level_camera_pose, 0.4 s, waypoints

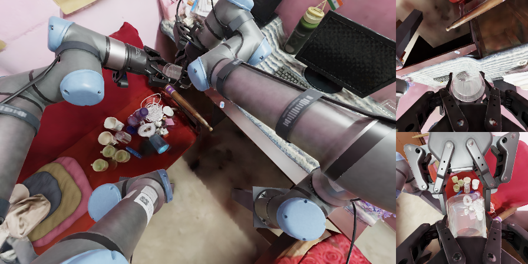R -103 503 373, -65 73 -20, -22 6 97, 71. L -111 475 370, 68 71 20, -28 -1 96, 67. Camera 1074, -3 95 30, 100 3 0
R474626343435573480478506597071 L472619343568571520472499596067

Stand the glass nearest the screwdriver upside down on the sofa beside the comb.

R474626343435573480477506597086 L472619343568571520472499596026
